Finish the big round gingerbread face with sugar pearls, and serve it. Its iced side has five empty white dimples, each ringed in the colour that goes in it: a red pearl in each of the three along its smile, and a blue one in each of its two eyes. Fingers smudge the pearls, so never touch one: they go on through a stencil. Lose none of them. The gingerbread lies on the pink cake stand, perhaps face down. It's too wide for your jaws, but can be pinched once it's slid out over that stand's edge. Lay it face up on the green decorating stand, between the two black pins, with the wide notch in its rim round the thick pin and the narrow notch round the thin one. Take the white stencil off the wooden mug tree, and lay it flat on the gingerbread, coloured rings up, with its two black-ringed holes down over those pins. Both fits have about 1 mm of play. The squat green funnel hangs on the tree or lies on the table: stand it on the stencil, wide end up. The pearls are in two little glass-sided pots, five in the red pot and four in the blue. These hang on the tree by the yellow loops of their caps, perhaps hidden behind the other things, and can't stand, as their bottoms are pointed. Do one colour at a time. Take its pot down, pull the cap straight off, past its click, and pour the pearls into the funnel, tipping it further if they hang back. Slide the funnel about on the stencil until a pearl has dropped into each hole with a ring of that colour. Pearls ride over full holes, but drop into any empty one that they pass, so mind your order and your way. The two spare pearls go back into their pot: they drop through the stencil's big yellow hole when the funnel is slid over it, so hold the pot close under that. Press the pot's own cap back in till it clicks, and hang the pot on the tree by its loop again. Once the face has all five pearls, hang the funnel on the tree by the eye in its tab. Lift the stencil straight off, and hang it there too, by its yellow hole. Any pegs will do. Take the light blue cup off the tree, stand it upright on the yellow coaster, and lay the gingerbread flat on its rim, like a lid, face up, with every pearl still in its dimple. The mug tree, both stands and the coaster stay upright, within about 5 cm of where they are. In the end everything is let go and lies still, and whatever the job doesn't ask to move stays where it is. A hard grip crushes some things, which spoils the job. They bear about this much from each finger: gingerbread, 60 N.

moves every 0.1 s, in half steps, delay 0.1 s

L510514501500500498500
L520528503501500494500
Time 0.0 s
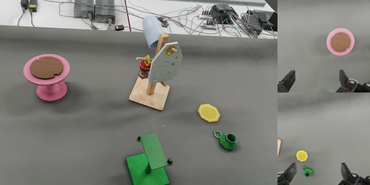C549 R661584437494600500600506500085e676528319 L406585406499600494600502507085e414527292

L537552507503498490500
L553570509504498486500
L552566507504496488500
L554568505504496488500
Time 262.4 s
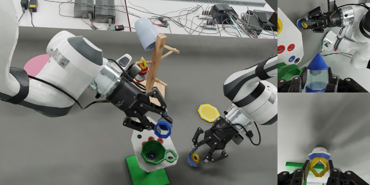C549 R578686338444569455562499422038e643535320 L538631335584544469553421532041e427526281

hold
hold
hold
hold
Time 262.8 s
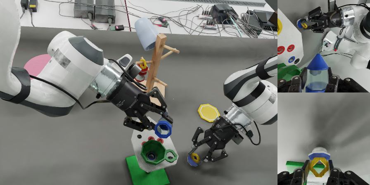C549 R577686338444569455562499422038e643535320 L538631336584544468553421532041e428526282

hold
R502502498 L498500498508500497490
R502504500 L498500498517500492490
R500504500 L497502496528500489490
R500504502 L495506493536500489490
R500506502 L490508487538500487490
R500506502 L488504482540498487490
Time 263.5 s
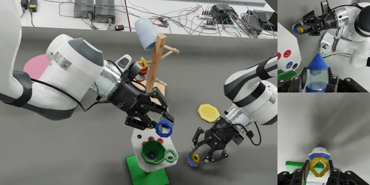C549 R578686337444569455562499422038e643535320 L540631337587542473548415523041e428526282

R500508502 L484502482540498487490
R500508502 L481498479542498489490
R500510502 L479494479538498491490
R500510502 L479490479536498491490
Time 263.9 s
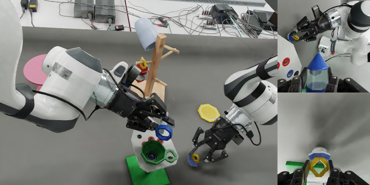C549 R577686337444569455562499421038e643535320 L540633337590539479542409509041e428526281

R500512502 L478490481531498492490
R502512502 L478490481531498494490
R502514502 L478492481529498494490
R502514502 L478490481529498494490
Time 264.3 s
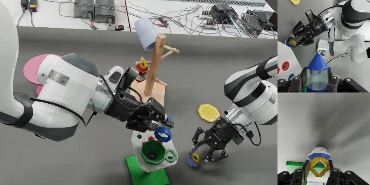C549 R577686337443569455562499421038e643535320 L540633336592536485536407495041e427526279

R502516502 L479492479527498493490
R502516502 L479490479527498493490
R502516502502500498524 L479490479527498493490
R500516502502500498524 L481488479527498493490
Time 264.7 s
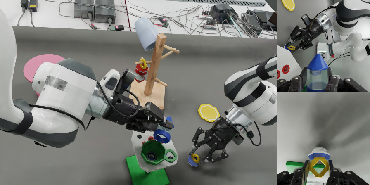C549 R578686337443569455561500421038e643535320 L540633335594534489532406486041e427526278

R502516502502500498524 L479486477527498493490
R502516502500498498520 L479486477527498491490
R502516502500498498507 L479484475527498491490
R500512502 L479482475527500491490
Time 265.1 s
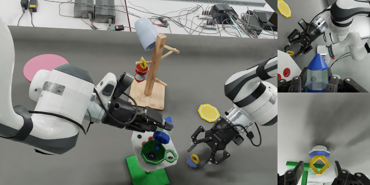C549 R578687337443569456561500421062e643535320 L539634335595531494528408474041e427525277

R503498508 L479482473527500491490
R508484517 L479480475528500489490
R515470524 L479482475528500489490
R526458530 L479482475528500489490
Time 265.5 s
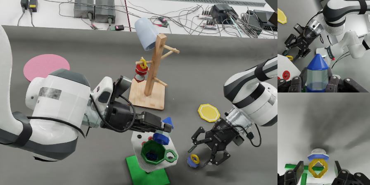C549 R579688337444570456562500421062e642536320 L539633334596528497525410465041e426525276

R536444533 L479482475525500491490
R538432531 L479482475523500493490
R537428525 L479482477521498493490
R536432517 L479482477523498493490
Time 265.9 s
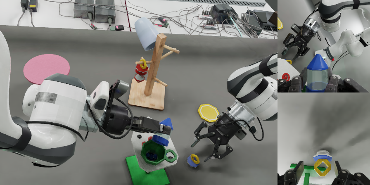C549 R582685343444571457563501422062e645534321 L538633333597523500520413455041e426525276

R535438509 L479482475525498491490
R534446504 L479482475523500491490
R528454502 L479484477521500493490
R524462499 L479484477525500491490
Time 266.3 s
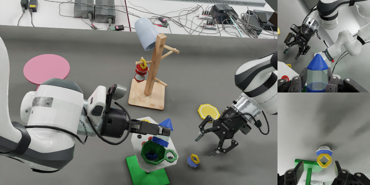C549 R584680346444570457562502422062e651532320 L538633332598520502517416448041e426525275

R521470497 L477482477530498490490
R519474496 L475484475534498488490
R519474496 L475486473536498487490
R517474496 L475486473536498487490
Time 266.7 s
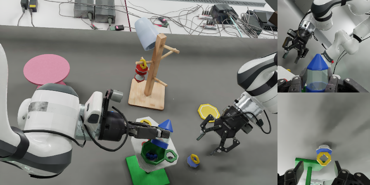C549 R585679346443570456562501422062e654531320 L538632330599514504513423437041e426525275

R512474498 L477488475536498489490
R508478499 L478490481525498491490
R504484499 L482492486517498496490
R500492498 L483494490510498497490
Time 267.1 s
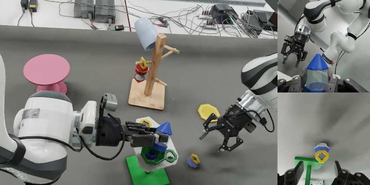C549 R587677346444570456562500421062e657530320 L537631328600508505509432428041e426525275

L485494492506498499490
R500506500 L485494492506498499490
R500508502 L485494492
R500508502 L485494492
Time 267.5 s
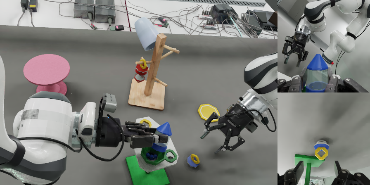C549 R587675345443569455561500421062e660530319 L536631328600507505509433426041e426525275

R500508502 L487492494
R500508502 L490490497
R500508502 L494490499
R498508502 L496492499
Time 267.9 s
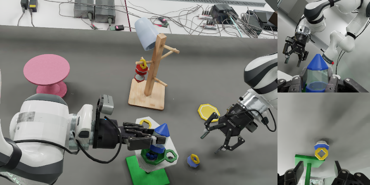C549 R587675345443569456561500421062e660530319 L535631327600507506509434425041e426525274

R498508500
R498508500
R498508500
R498506502 L504504501
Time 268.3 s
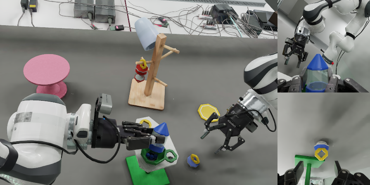C549 R588675345443569456561500421062e659530319 L534630327600506506509436424041e425525272

R496504501 L504504501
R496502501 L504504501
R494500503 L504504501
R496500503 L504504503
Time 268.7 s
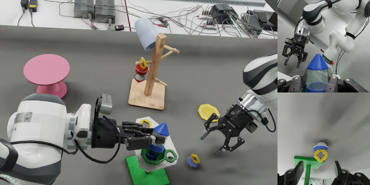C549 R588676345444569455562499421062e659530319 L534630327600506506509435424041e425525272

L504504503
L504504503
L504504503
L504504503
